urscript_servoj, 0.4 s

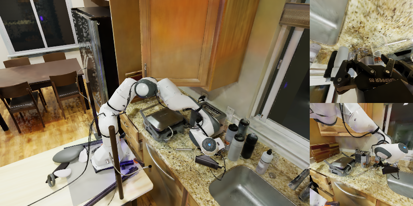R joints -17 36 -33 -106 72 119 -126, 534 -381 132, 51 35 -79, -55 84 1, 85. Camera -223 -925 1085, 44 72 -54, 85 -52 0
servoj([-0.3050, 0.6325, -0.5711, -1.8545, 1.2629, 2.0717, -2.1956])
rq_move(0)

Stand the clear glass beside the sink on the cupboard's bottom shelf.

servoj([-0.2258, 0.4846, -0.5863, -2.0668, 1.2850, 2.1900, -2.2258])
